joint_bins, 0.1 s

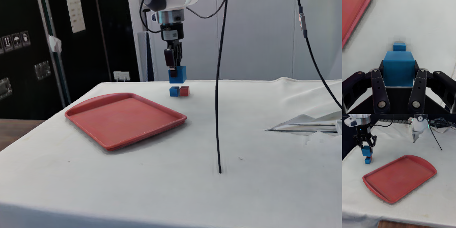R joints 1 34 -32 -108 25 135 -45, 555 -301 86, 0 0 -100, 0 -100 0, 51. Camera 245 758 382, 29 -88 -38, -96 -27 -10

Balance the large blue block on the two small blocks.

127 130 129 128 129 130 127 32
